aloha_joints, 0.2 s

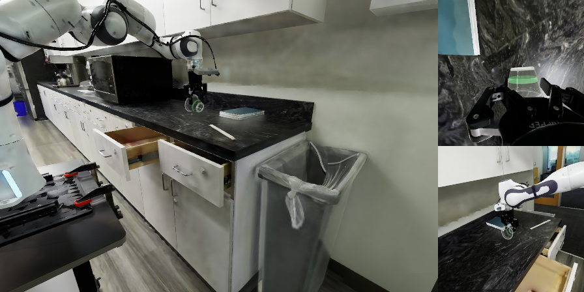R joints 14 57 3 -49 -4 107 -77, 770 202 83, 2 -1 -100, -100 -5 -2, 73. Camera 87 -737 248, 63 70 -34, 74 -67 1
[0.238, 0.999, 0.049, -0.858, -0.069, 1.861, -1.351, 0.83]

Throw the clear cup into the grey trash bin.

[0.198, 0.871, 0.035, -1.027, -0.078, 1.947, -1.380, 0.82]
